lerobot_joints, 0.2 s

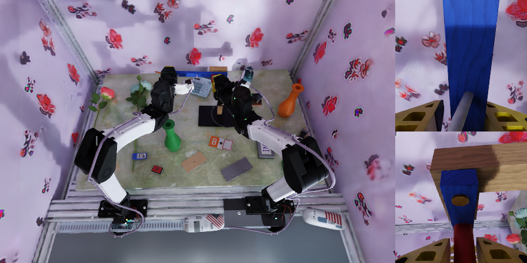R joints 27 85 53 33 0 92, 430 -90 300, 89 45 1, -1 3 -100, 21. L joints -35 97 68 30 -30 91, 478 88 306, 100 -7 0, 0 3 -100, 30. Camera -188 -22 942, 51 1 -86, -2 -100 -2
{"right_j1.pos": 27.1, "right_j2.pos": 85.1, "right_j3.pos": 52.9, "right_j4.pos": 33.1, "right_j5.pos": -0.1, "right_j6.pos": 91.6, "right_grip.pos": 22, "left_j1.pos": -34.8, "left_j2.pos": 97.5, "left_j3.pos": 67.5, "left_j4.pos": 30.4, "left_j5.pos": -29.6, "left_j6.pos": 91.3, "left_grip.pos": 32}

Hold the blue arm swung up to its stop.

{"right_j1.pos": 27.1, "right_j2.pos": 85.1, "right_j3.pos": 52.9, "right_j4.pos": 33.0, "right_j5.pos": -0.1, "right_j6.pos": 91.6, "right_grip.pos": 39, "left_j1.pos": -34.8, "left_j2.pos": 97.5, "left_j3.pos": 67.4, "left_j4.pos": 30.5, "left_j5.pos": -29.6, "left_j6.pos": 91.8, "left_grip.pos": 49}
